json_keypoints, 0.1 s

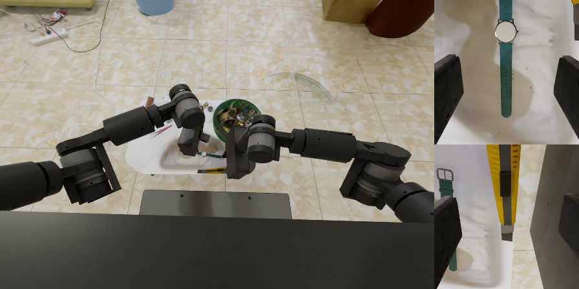R 386 -34 95, -1 26 -96, -100 -4 0, 56. L 462 78 95, -1 -6 -100, -98 18 0, 53. Base. Head 0 64. Camera 148 -5 779, 42 1 -91, 3 -100 0
{"right": {"points": [387.6, -65.2, 210.7, 424.3, -32.1, 94.9, 348.4, -35.0, 95.0]}, "left": {"points": [464.0, 85.1, 214.5, 426.3, 84.5, 94.8, 498.6, 71.5, 94.6]}, "base": [0.0, 0.0, 0.000], "head": [0.000, 1.116]}

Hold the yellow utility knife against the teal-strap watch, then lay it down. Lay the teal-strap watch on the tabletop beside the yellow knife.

{"done": true}
